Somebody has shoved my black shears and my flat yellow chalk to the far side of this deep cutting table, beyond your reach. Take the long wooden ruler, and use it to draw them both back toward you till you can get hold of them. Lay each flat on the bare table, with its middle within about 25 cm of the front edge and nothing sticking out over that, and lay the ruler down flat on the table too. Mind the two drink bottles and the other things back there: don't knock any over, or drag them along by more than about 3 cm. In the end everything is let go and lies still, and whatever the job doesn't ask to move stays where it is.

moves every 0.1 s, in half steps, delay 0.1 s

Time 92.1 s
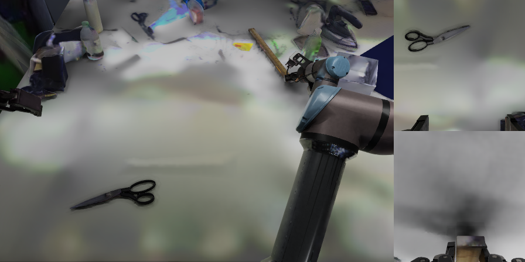C551 R601706488479572566405500470031 L409608347502589546400501503088

R477514491494484499490
R466508489496480499490
R468504490496482499490
R464500487498480498490
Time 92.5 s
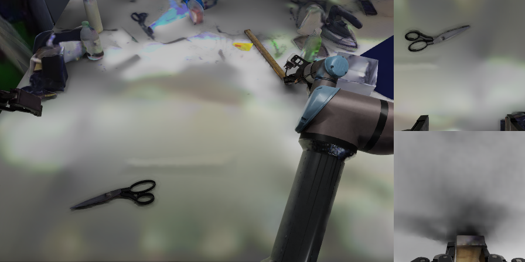C551 R599709487476574563407500465031 L409608347502589546400501503088

R462496485498478498490
R468494488500482500490
R465494485498480500490
R463496483498480500490
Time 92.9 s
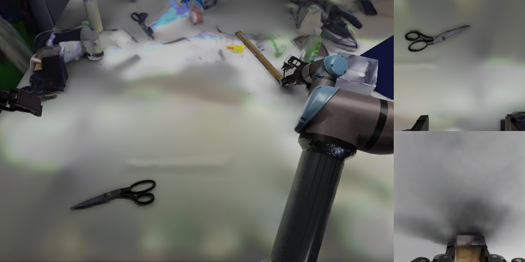C551 R595709485471575560410500457031 L409608347502589546400501503088

R459496480498476498490
R463496481498480498490
R463496479498478498490
R460494477498476498490
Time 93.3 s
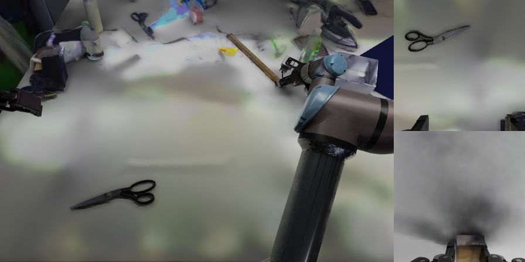C551 R591709483466575557414500449031 L409608347502589546400501503088

R458494476498474498490
R464494477498478498490
R464494475498478498490
R464496473498478498490
